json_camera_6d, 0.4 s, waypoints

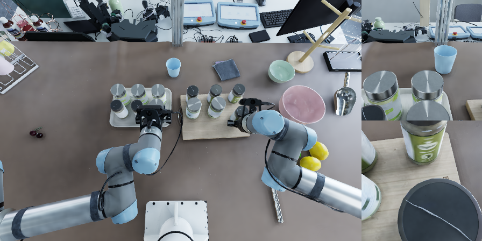R 272 20 813, 2 4 100, 100 9 -3, 30. L -110 -55 743, -2 -58 81, 100 -1 2, 74. Camera 814, 1 -34 -94
{"right": {"position": [0.272, 0.020, 0.813], "rotation": [0.090, -0.995, 0.042, 0.996, 0.089, -0.026], "gripper": 0.030}, "left": {"position": [-0.110, -0.055, 0.743], "rotation": [0.006, -0.814, -0.581, 1.000, -0.009, 0.024], "gripper": 0.074}}

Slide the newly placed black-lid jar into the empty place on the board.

{"right": {"position": [0.275, -0.020, 0.826], "rotation": [0.097, -0.995, 0.033, 0.995, 0.096, -0.019], "gripper": 0.030}, "left": {"position": [-0.134, -0.073, 0.700], "rotation": [-0.206, -0.969, -0.138, 0.971, -0.220, 0.098], "gripper": 0.074}}
